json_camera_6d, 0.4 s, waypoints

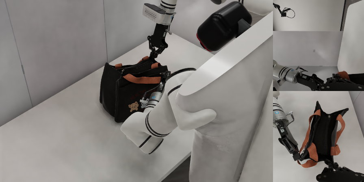R 70 -147 1472, -23 83 50, -67 -51 54, 12. L 120 -66 1408, 31 -65 70, 0 73 68, 3. Camera 1072, 0 -73 -68
{"right": {"position": [0.070, -0.147, 1.472], "rotation": [-0.702, 0.216, -0.678, -0.674, -0.509, 0.536], "gripper": 0.012}, "left": {"position": [0.120, -0.066, 1.408], "rotation": [0.952, 0.208, -0.225, 0.000, 0.733, 0.680], "gripper": 0.003}}

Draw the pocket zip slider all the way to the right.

{"right": {"position": [0.069, -0.145, 1.469], "rotation": [-0.702, 0.205, -0.682, -0.674, -0.502, 0.542], "gripper": 0.000}, "left": {"position": [0.121, -0.062, 1.397], "rotation": [0.953, 0.185, -0.241, 0.024, 0.745, 0.667], "gripper": 0.018}}
